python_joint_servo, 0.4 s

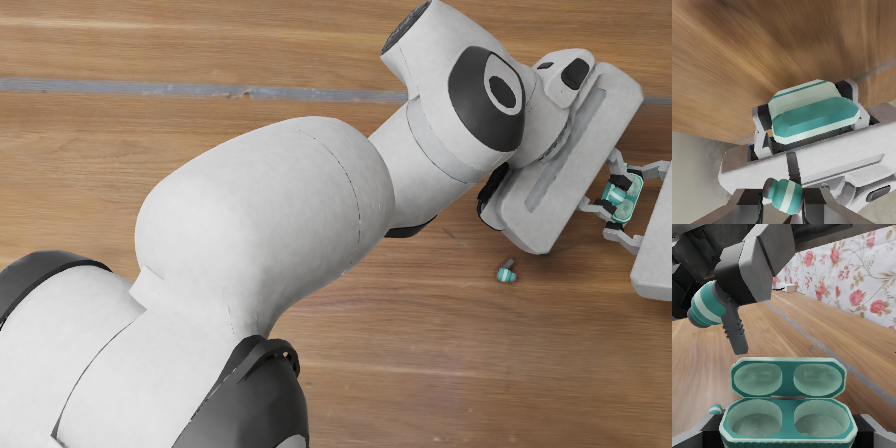R joints -45 31 22 -124 70 123 -102, 539 -321 112, 38 81 -45, 91 -42 0, 61. L joints -23 46 -16 -85 -60 122 1, 520 -283 182, -37 -78 -50, 81 -54 24, 22. Camera 154 1 1008, 37 0 -93, 0 -100 0
right.servo_j([-0.777, 0.541, 0.387, -2.170, 1.228, 2.154, -1.788])
right.gripper.move(0.061)
left.servo_j([-0.399, 0.808, -0.281, -1.475, -1.046, 2.122, 0.012])
left.gripper.move(0.022)

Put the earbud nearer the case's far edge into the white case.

right.gripper.move(0.055)
left.servo_j([-0.403, 0.880, -0.310, -1.420, -1.111, 2.155, 0.011])
left.gripper.move(0.018)
